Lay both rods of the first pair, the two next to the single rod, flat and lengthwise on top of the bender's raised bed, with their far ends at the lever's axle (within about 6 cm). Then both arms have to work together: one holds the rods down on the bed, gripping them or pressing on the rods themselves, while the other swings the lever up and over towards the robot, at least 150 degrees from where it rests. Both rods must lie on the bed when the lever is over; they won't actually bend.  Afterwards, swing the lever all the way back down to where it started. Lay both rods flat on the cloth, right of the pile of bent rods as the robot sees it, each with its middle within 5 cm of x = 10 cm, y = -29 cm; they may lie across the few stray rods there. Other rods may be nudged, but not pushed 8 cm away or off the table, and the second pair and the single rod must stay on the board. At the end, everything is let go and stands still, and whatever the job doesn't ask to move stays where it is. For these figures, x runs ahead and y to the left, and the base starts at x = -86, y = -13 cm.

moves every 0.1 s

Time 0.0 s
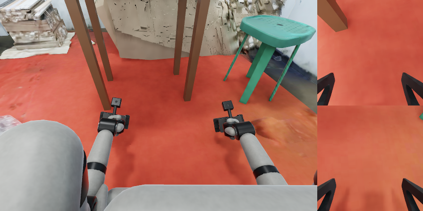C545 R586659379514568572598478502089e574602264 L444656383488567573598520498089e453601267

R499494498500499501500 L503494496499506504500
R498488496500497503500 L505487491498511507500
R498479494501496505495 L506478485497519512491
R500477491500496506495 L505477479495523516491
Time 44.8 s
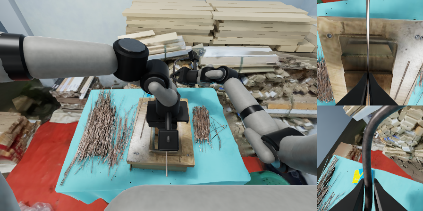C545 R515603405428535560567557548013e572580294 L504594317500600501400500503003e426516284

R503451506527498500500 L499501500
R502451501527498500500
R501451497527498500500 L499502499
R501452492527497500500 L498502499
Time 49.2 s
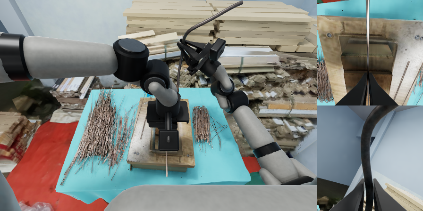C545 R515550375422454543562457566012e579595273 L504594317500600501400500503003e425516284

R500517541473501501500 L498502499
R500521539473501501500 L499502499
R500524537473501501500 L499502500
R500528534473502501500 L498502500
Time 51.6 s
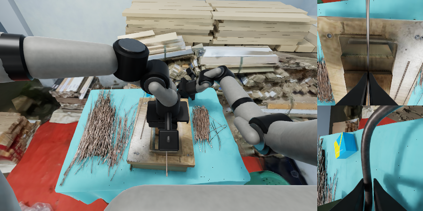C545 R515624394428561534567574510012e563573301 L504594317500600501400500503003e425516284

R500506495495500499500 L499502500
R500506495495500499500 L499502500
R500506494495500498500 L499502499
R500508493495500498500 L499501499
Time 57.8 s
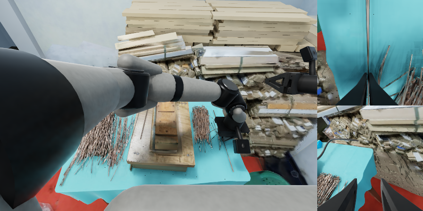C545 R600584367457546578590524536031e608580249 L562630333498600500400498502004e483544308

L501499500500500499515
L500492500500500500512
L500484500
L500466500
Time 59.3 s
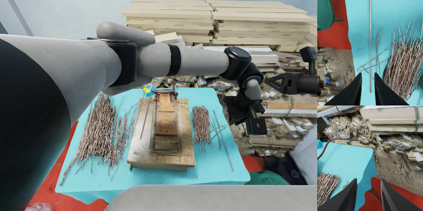C545 R600585367456546577590524536031e608580249 L563606333500600500400500503016e478531309

L498498499
L499498499
hold
hold
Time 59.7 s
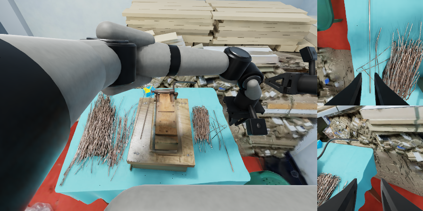C545 R600585367456546577590524536031e608580249 L562606333499600500400499503016e478531309

hold
hold
hold
hold
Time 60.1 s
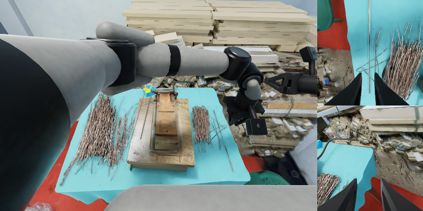C545 R600585367456546577590524536031e608580249 L562606333499600500400499503016e478531309

hold
hold
hold
hold
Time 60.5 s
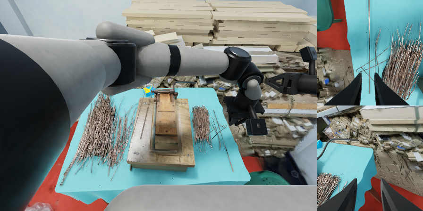C545 R600585367456546577590524536031e608580249 L562606333499600500400499503016e478531309

hold
hold
hold
hold
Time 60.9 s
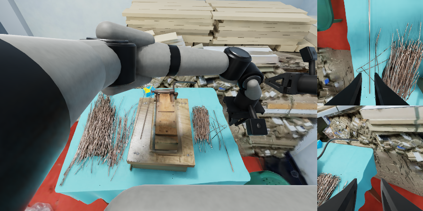C545 R600585367456546577590524536031e608580249 L562606333499600500400499503016e478531309

done
